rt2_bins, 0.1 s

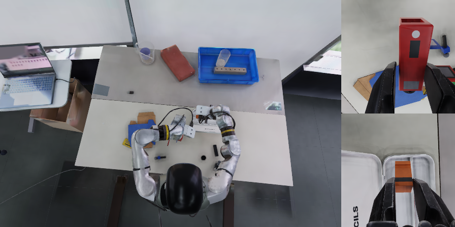R 374 -122 77, 11 42 -90, 99 -9 8, 17. L 253 27 132, -10 9 -99, -97 20 11, 26. Camera 43 50 1084, 32 0 -95, 3 -100 1

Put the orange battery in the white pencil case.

0 128 128 128 128 129 128 255 128 128 128 128 128 128 255
